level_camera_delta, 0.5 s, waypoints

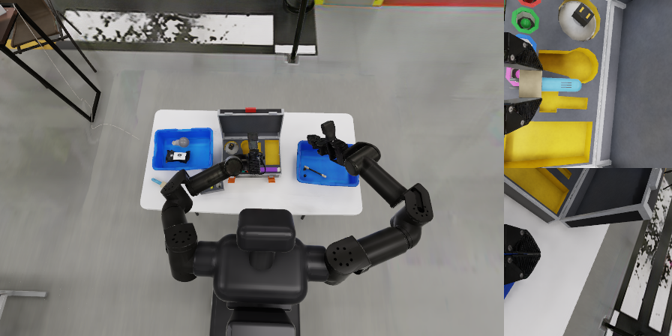R 279 1130 530, -34 71 62, 88 0 48, 0. L 5 1206 466, -1 89 46, 100 -3 8, 34. Camera 1330, 0 95 32, 100 0 0

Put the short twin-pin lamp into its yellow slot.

R500500500 L518516526494505502486
